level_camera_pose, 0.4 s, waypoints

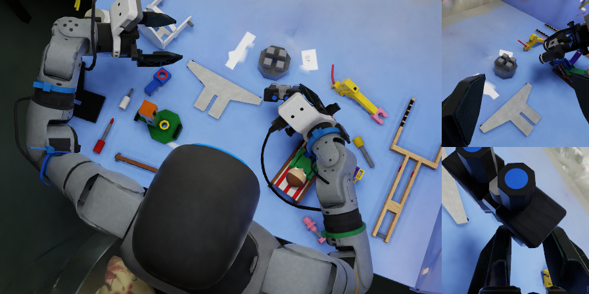R 144 898 305, -29 44 85, 71 -49 50, 24. L -83 798 368, 95 29 12, 19 -23 -96, 73. Camera 1008, 0 98 22, 100 0 0
R536725326471544585571451550024 L479699342595529512519477404073

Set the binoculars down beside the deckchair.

R532711327459519589543418537000 L500709332598508480484464408072
